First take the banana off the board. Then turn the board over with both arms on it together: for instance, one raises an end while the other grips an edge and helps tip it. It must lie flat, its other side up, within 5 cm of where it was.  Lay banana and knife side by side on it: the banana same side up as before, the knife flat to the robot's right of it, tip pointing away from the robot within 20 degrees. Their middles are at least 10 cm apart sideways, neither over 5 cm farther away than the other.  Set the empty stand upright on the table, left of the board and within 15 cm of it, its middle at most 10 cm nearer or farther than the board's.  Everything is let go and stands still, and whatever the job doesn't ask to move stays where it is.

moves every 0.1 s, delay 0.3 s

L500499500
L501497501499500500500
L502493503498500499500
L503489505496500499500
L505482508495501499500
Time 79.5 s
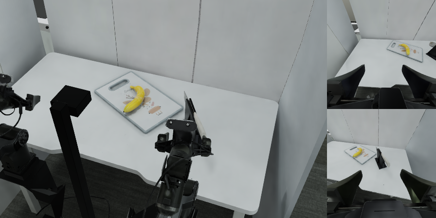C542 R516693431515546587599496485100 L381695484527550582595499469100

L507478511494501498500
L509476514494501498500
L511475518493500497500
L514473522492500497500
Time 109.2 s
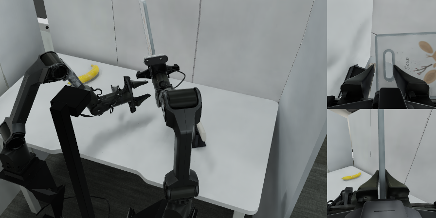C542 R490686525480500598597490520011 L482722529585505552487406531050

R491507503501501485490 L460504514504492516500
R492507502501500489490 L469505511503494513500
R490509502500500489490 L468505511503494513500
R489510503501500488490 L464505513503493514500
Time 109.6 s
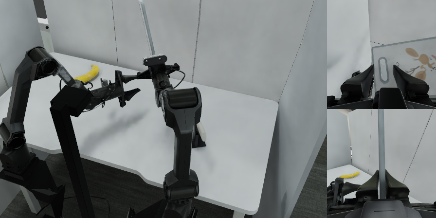C542 R490686525482500598597483518011 L472720533581511558495403525050

R487511503501501485490 L458504515503492516500
R490508503501500489490 L469506511502494513500
R490509502500500489490 L468506511502494513500
R489510503500501488490 L465506512502493515500
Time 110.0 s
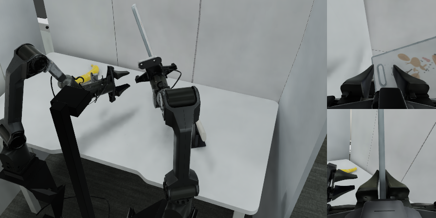C542 R488689526482503598594470518011 L461718538574517565505402520050

R487512503500501485490 L459505514503492517500
R486516503500501484490 L456506517502492518505
R487518503499500483490 L455507517502492519505
R487518503499500484490 L457507515501493518500
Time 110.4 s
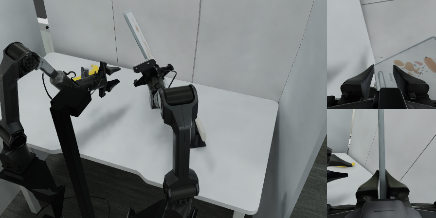C542 R486693527483505598589458517011 L451716543567522571515403516050

R486519503499500483490 L458507514501493519500
R485520503498500483490 L457507515500493519500
R486519503498500484490 L460508514500494519500
R486521503498500483490 L460507516500495519500
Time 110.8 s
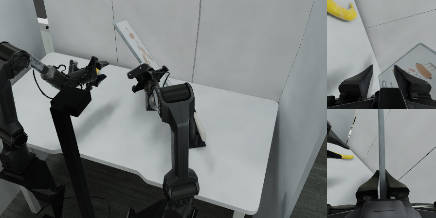C542 R483699528485509598580443518011 L438715550556529578530406514055

R485524503497500483490 L460505517500495520500
R486522503497500484490 L466503516499496518500
R485525503496500483490 L466504516498497520500
R484528503496500482490 L464505518497498521500
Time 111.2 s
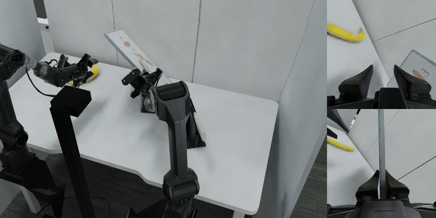C542 R480705529488514598569430519011 L424716556544538582546413516055

R486524502496499485490 L469505514497498518500
R484528502495499483490 L468506515496500520505
R482532503494500481490 L467507517495501522505
R480538504492500478490 L466509519493503525500
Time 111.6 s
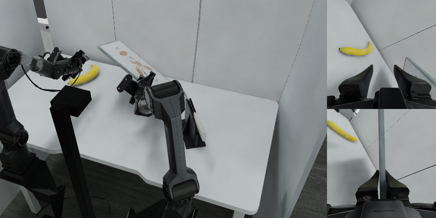C542 R477713530492520598556420521011 L413716562532546583562423518055

R479543504490499477490 L466513519491505526500
R479545504489499477490 L472518517488507525500
R479546503488499478490 L476520515487509524500
R482537501490498483490 L481521513487512523500
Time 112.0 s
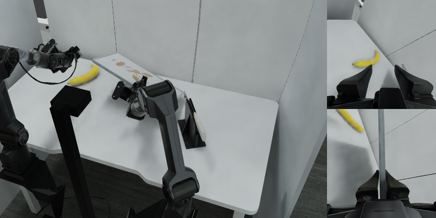C542 R473723531498527596540412525011 L403715569522554581577440519059

R485528499491497488490 L484522512486514522500
R488521498488494499519 L489523510486516520505
R490517498484491507519 L493523509486517518505
R490520497479489512534 L497523507486519517500
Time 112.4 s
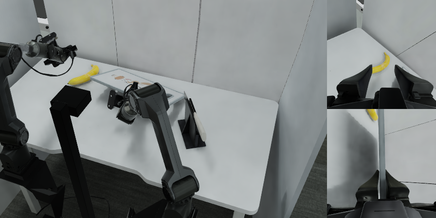C542 R469735533507535593520408533011 L395718575514566573591462516059

R491531494474487515521 L500523506486520515500
R490539489472487516528 L504523504486521514500
R490544484472488516519 L507523503486521513500
R487546475473489514522 L510523502487522512500
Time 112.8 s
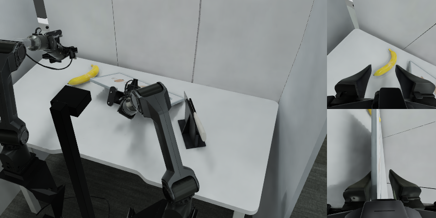C542 R468734536498545589526414544048 L393723580513578561599484499064

R485545469474490513513 L512524501487522511500
R482539460478492508506 L515524499488523509500
R481535453482495504500 L517523498488524508500
R487532458485497500500 L514518497491517505500
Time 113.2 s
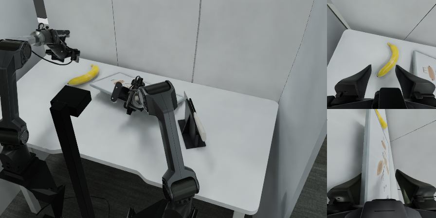C542 R466739536484555582534425557076 L395727583515586549598495480064

R486530458486497499500 L515517496492515504505
R488528461488497499500 L514515495493514504505
R490527462488498499500 L515515495493514504500
R490538459485497498500 L513514495493513503500
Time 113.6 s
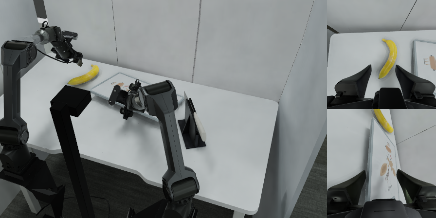C542 R462741529478560577536431563079 L398732584517591538592499460065

R493545461483496497500 L513513495494512502500
R496545466483496496500 L512513494494511502500
R498544470483496496500 L512512494495510502500
R498543471484496496500 L512512494495510502500
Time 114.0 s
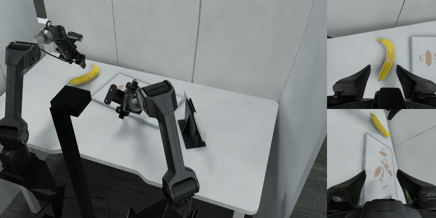C542 R459736526478555580538429560079 L402735585519593532585501447068

R497543471483496497500 L512512494495510502500
R497543471483495497500 L511512494494509502500
R497539474485496498500 L509510494495507501500
R497532479487497498500 L506509493495504500500
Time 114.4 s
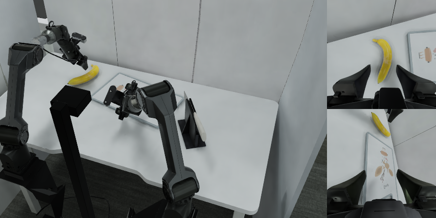C542 R460737525478556580538429560079 L404737585520594529580501440068

R497523486491497499500 L504508493496503500500
R497513491494498499500 L504507493496502500500
R499506496497499500500 L503506494497502500500
R500502499 L503506494497502500500
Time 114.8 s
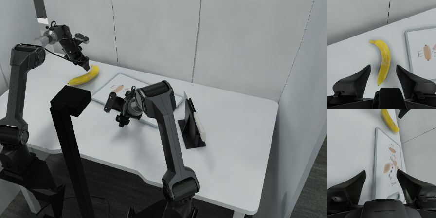C542 R459744520478564574536435567079 L406738585520594526577501436068

L503506495497501500500
L502505496
L501503498
hold
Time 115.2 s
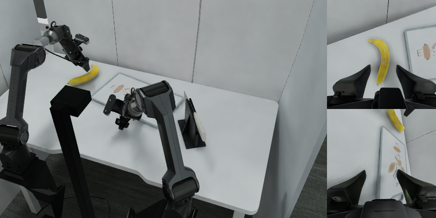C542 R459747518477567571534438570079 L406738584521595524576500435068

hold
hold
hold
hold
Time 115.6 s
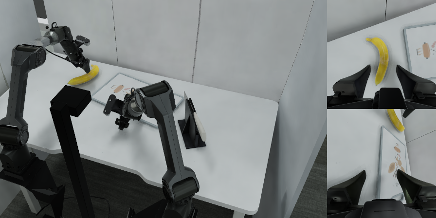C542 R459747518477567571534438570079 L407740584521595522576499435068

R507488493497501503500 L504507504
R514477486494502506500 L509515507
R513477487494502506500 L508515506
R518473486495504506495 L510518508500499500493
R522473483494505506495 L510518512501498500493
R519479485495504505500 L508514511
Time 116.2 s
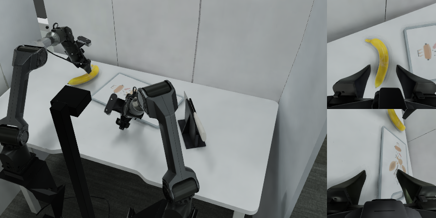C542 R460744515475569568536442573079 L408742584521595522575498434068

R521478484495504506500 L505517508
R524476482495505506500 L502520507
R521480485496504505500 L500516507503499501500
R523480483496505506500 L499514505
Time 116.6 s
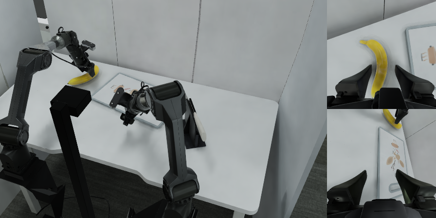C542 R466737511474572564543449575075 L412748586521596520576497435062

R526479481496506506500 L499512503
R521483484497505505500 L499510502
R523482483497506505494 L498509501501500501460
R527481480497507505494 L498506500501500501460
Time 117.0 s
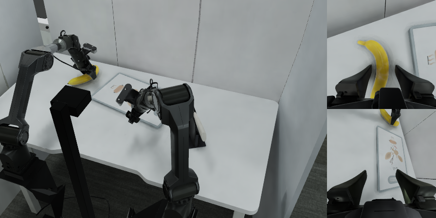C542 R473731505473574562548455575075 L412752587521595522576498435062

R523484483498506504500 L498504500501500501460
R525484483498507505500 L498504500501500501465
R527483480498508505500 L498504500500500501466
R523486484498506504500 L498504500500500501466
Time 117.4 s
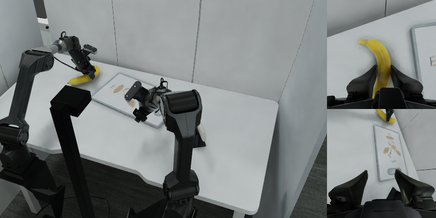C542 R482724499473575561557461573069 L412754588521595522576498435035

R525486482498508505500 L498503500
R528485480498508505500 L498503500
R523488483499507504500 L498503500
R522489484499507504494 L506491495
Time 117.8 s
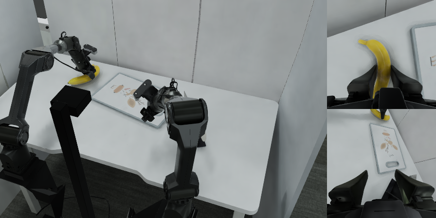C542 R489720494474575561563465569069 L412754588521595523576499435034

R522489484499508504494 L513478490500499500490
R524488483499509505500 L518469487
R525489482499510505500 L527463483
R525490482498510505500 L532461481501498499490
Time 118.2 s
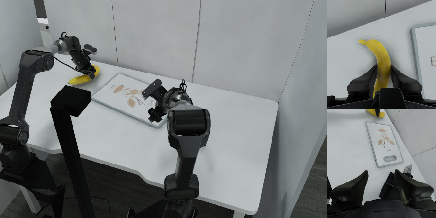C542 R497717489476575562569469565065 L413754587520595523576500435034

R524491483498510505500 L533463480
R524492483498510505500 L535470477
R524493483498510504500 L535475476499498499490
R523493483498510504500 L536478475
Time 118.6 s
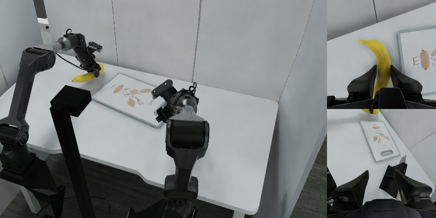C542 R505714484479575563578474557064 L421747582519595523577500436034

R522494484498510505495 L537482475
R522495485498510505495 L537484474500498499490
R521496486498510504500 L538486474
R519496487497510505500 L538491476501497499490
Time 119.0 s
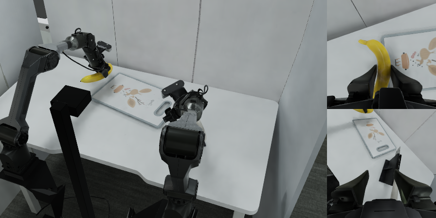C542 R513712479483576563585479548063 L432742575518596523577500437034

R518497487497510506500 L538495478502497498490
R518498488497510506500 L536497480502497498490
R517497490497508505500 L532502484502497498490
R514496493498507504500 L526505487502497498490
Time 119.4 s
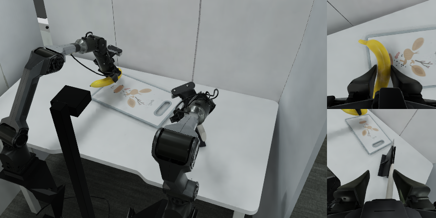C542 R520711474487578562591485539059 L444743566517596522578500438034

R511495495499506504500 L520509491502498498490
R509496497499505503500 L515509493
R508496498499504503500 L513505495
R506496499500503502500 L511501497
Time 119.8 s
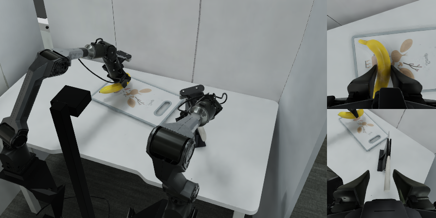C542 R526712471488580559595491531059 L454746560517596523579501439034

R507498498499503503495 L508499499
R508499498498504504495 L505499501
R508500498497504504500 L503499502
R508500499497504504500 L503500502
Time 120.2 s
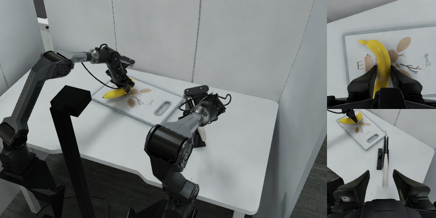C542 R528712469489581558596494526058 L457750557517596524580501439034

R508500498497504504500 L503500502
R507500499498503503500 L502500501
R504499500
R502499501
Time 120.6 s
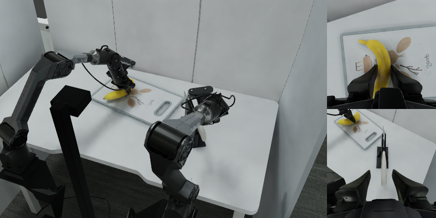C542 R530712468488582556598499522055 L458751558518595525580501439034

R502498501
R502498501
R501498501
R501498501
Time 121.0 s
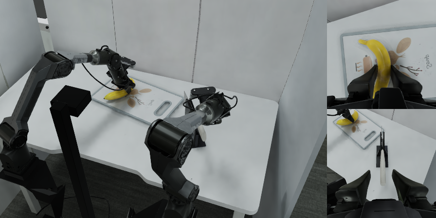C542 R531713468488583555598501520055 L458751558518595525580501440034

hold
hold
hold
hold
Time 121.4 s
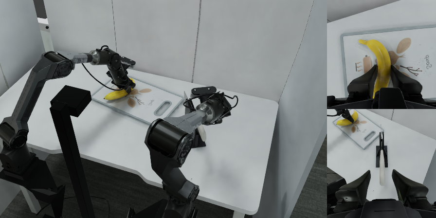C542 R532712468488583555598501520055 L458751558518595525580501440034

R499509504503500501494 L501500500500499500521
R499518507506500502494 L501500500500499500521
R500525510509500502492 L501500500500500500527
R502527511510501501495 L500497501500500500512
R503524509507501500500 L497481501501502500506
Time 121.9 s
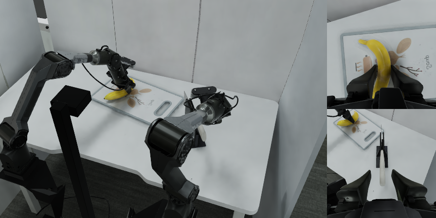C542 R532713468487582556598502521051 L458751558518595525580501440044

R503520507504502499500 L495466500502504499500
R503513504 L496468500501503499500
R502510502 L491463498501504499500
R500509502 L486462494500504499500
